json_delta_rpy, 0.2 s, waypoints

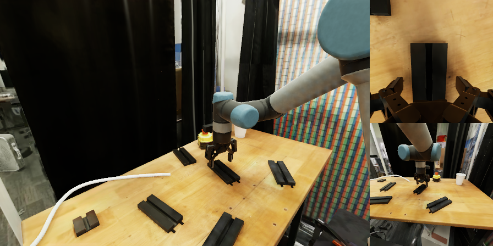R 576 -2 41, 0 0 -100, -17 -99 0, 85. Camera 101 493 477, 78 -52 -34, -57 -82 -4

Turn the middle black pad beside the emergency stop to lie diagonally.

{"arm": {"position": {"x": -1.3, "y": 0.8, "z": -7.4}, "rotation": {"roll": 0.1, "pitch": 0.2, "yaw": 0.0}}}
